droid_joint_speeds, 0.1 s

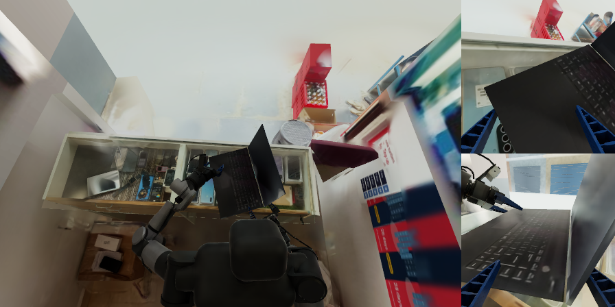R joints 46 -16 12 -134 72 -21 -17, 282 -115 50, 89 45 -12, 45 -89 2, 94. L joints -28 46 -26 -105 -132 -37 -116, 520 111 34, 70 -51 -49, -37 -86 36, 92. Camera 67 53 1156, 42 -3 -91, -3 -100 2

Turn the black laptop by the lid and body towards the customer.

[0.01, -0.23, 0.25, -0.01, -0.44, 0.30, -0.46, 0.09, -0.15, 0.09, -0.09, 0.14, 0.32, 0.04, 0.20, 0.10]
